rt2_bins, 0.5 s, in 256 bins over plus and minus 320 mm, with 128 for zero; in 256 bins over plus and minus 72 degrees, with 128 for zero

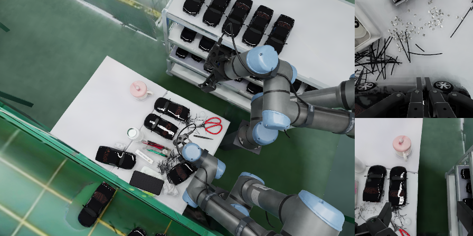R 379 -272 417, 48 0 -88, -2 -100 0, 88. L 303 28 53, 0 0 -100, -55 -84 0, 6. Camera 352 75 1212, 7 -18 -98, -92 -40 0

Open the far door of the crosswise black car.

0 128 128 128 128 128 128 0 128 125 128 128 128 97 255
